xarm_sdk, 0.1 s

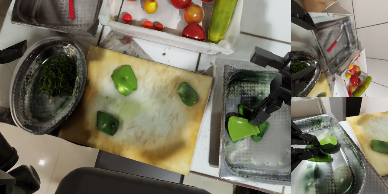R 328 -296 35, -62 15 -77, 75 -18 -63, 6. L 374 444 134, 76 -30 -58, -37 -93 1, 103. Camera 168 5 770, 19 5 -98, 27 -96 0
right.set_servo_cartesian([327.7, -296.4, 34.9, -140.6, 0.1, 76.5])
right.set_gripper_position(50)
left.set_servo_cartesian([373.6, 443.7, 134.1, 179.5, -54.8, -21.1])
left.set_gripper_position(850)

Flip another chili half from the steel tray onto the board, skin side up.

right.set_servo_cartesian([327.6, -296.4, 35.1, -140.6, 0.1, 76.5])
right.set_gripper_position(0)
